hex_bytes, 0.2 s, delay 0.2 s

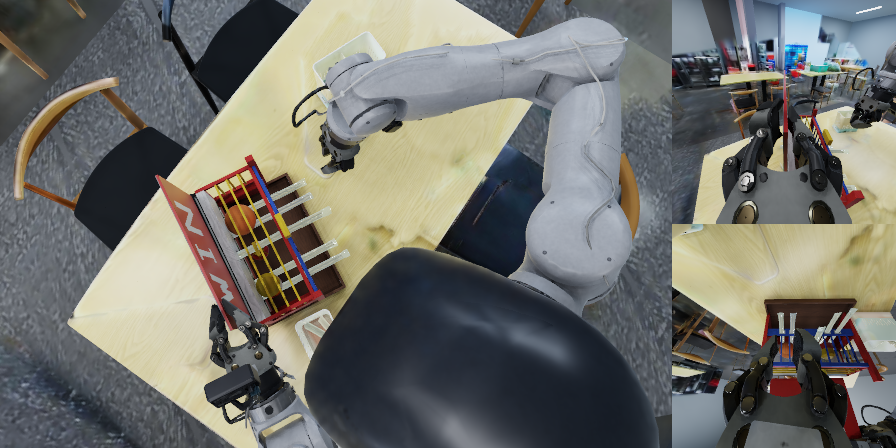R -10 967 287, -19 98 -10, 46 0 -89, 21. L -173 805 7, -46 -19 87, 89 -3 46, 5. Camera 1179, 0 99 16, 100 0 0

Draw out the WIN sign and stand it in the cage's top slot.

800800800800800800D3C7FF8308058067FF825FFF
